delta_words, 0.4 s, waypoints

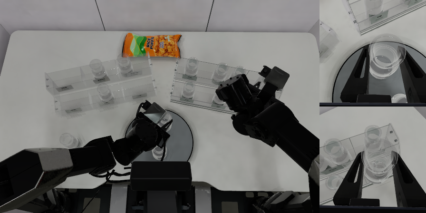R 281 653 299, 50 51 70, 82 -1 -58, 36. L 11 745 246, 56 52 65, 76 -1 -65, 37. Camera 865, -1 93 36, 100 1 0

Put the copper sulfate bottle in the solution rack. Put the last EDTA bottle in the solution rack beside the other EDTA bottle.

R left 104 up 30 away 35 tipaway 1 ccw 27 tipleft 1 close 17 L left 99 up 18 away 12 tipaway 1 ccw 11 tipright 1 close 18
